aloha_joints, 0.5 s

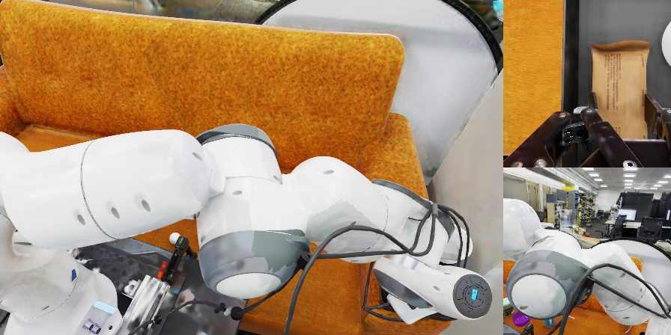R joints -66 78 0 -67 42 141 72, 354 -633 183, 41 8 -91, 12 -99 -3, 47. Camera -74 -383 1065, 57 20 -79, 33 -94 0
[-1.144, 1.355, -0.006, -1.174, 0.737, 2.469, 1.256, 0.54]

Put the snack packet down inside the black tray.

[-1.149, 1.353, 0.000, -1.177, 0.732, 2.472, 1.249, 0.53]
